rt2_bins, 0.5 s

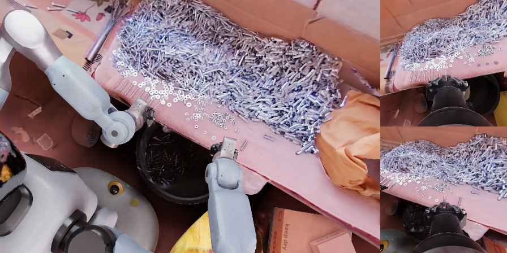R 468 -319 46, 51 19 -84, 31 -95 -2, 9. L 447 -26 51, 55 6 -83, -13 -98 -16, 7. Camera 134 -373 1231, 26 16 -95, 51 -86 0

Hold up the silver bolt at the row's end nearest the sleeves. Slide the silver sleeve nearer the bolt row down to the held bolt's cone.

0 130 140 137 133 118 157 255 135 118 140 166 103 67 255
